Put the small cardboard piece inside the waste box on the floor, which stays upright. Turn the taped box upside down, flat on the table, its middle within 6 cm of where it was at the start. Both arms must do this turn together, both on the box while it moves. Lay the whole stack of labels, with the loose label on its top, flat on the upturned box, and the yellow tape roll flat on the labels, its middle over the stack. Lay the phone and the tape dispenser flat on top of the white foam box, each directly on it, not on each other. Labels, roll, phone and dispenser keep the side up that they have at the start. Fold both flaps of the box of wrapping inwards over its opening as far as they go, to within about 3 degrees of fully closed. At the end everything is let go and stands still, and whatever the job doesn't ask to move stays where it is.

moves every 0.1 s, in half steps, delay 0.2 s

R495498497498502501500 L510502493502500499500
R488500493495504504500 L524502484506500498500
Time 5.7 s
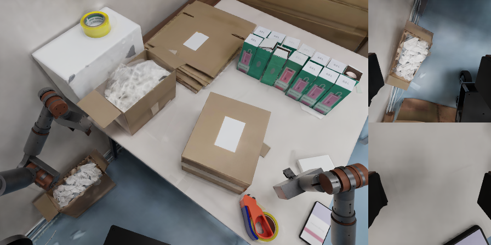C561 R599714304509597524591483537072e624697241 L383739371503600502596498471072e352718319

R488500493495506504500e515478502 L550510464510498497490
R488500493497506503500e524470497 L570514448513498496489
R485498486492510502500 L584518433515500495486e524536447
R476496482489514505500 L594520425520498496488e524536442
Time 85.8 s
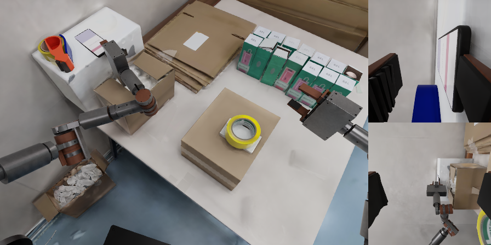C561 R587642355429500571500600501072e633684238 L425656420442504581503600497042e399676338

L545468468500500500530
L550466464500502500510
L549464462
L534474475
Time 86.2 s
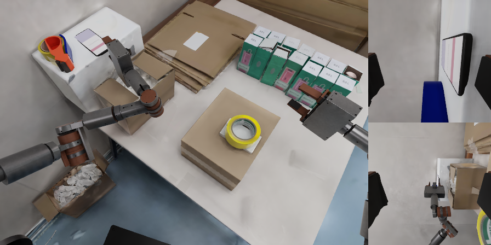C561 R587642355429500571500600501072e633684238 L434650413442505582503600497072e405673336

L521484485
L510492493
hold
hold
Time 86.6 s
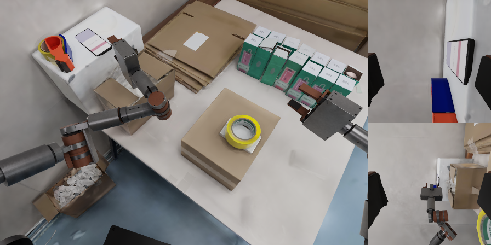C561 R587642355429500571500600501072e633684238 L439647409443504582503600497072e410669334

hold
hold
hold
hold
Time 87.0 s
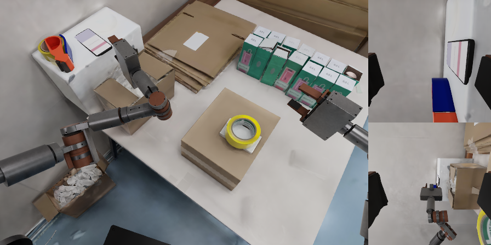C561 R587642355429500571500600501072e633684238 L439646409443504582503600497072e410669333

hold
hold
hold
hold
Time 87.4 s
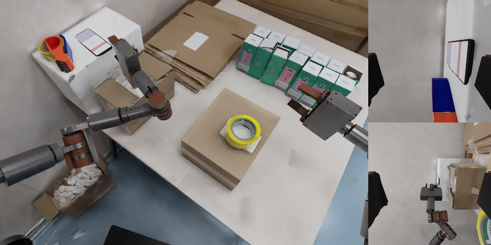C561 R587642355429500571500600501072e633684238 L439646409443504582503600497072e410669333

hold
hold
hold
hold
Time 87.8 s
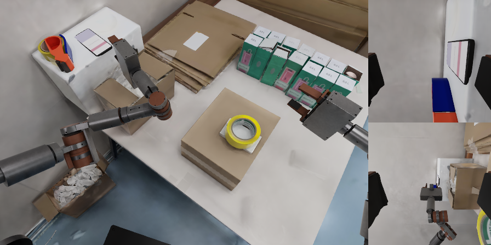C561 R587642355429500571500600501072e633684238 L439646409443504582503600497072e410669333

done
